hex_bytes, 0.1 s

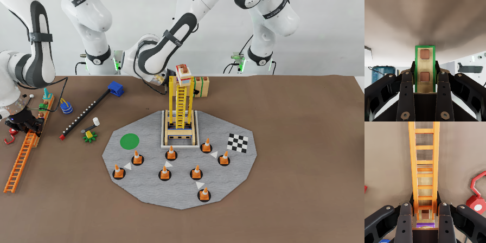R -552 867 562, -1 100 0, -100 -1 0, 32. L 88 852 803, 86 50 6, -7 1 100, 32. Camera 890, 3 81 59, 100 -3 0

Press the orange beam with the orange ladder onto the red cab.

800800800800800800FF5800800800800800800F00
